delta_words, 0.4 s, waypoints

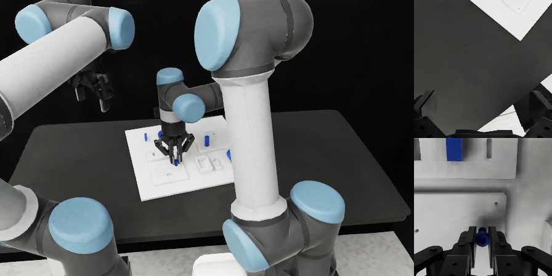R -100 780 994, 2 100 -4, 96 -1 29, 11. L -294 506 875, 0 100 0, 81 0 -59, 85. Camera 824, 0 58 82, 100 0 0

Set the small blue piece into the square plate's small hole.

R down 2 near 2 tipaway 2 tipleft 1 close 11 L right 0
